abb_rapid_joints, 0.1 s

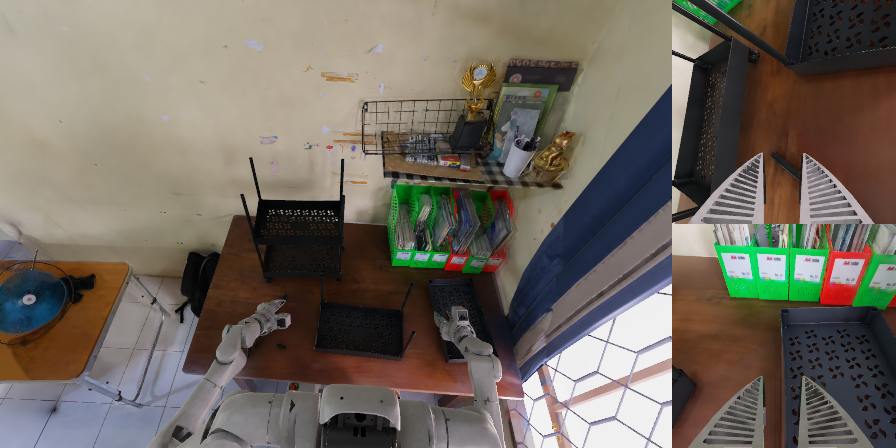R joints -92 -21 15 -116 13 -51 16, 497 -367 92, 70 8 -71, 11 -99 0, 39. L joints 99 43 0 -121 38 16 -41, 468 274 110, 63 -20 -75, -78 -11 -62, 39. Camera -103 43 1389, 62 3 -78, 7 -100 2
T_ROB_R: MoveAbsJ [-92.4,-21.2,15.4,-115.9,13.5,-51.1,16.4], vmax, fine, tool0;
T_ROB_R: g_MoveTo 39.1;
T_ROB_L: MoveAbsJ [99.1,42.9,-0.2,-121.0,38.1,16.0,-41.3], vmax, fine, tool0;
T_ROB_L: g_MoveTo 39.1;

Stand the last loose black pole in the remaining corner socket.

T_ROB_R: g_MoveTo 40.1;
T_ROB_L: MoveAbsJ [94.3,32.1,-3.7,-118.5,28.8,29.8,-46.3], vmax, fine, tool0;
T_ROB_L: g_MoveTo 40.4;
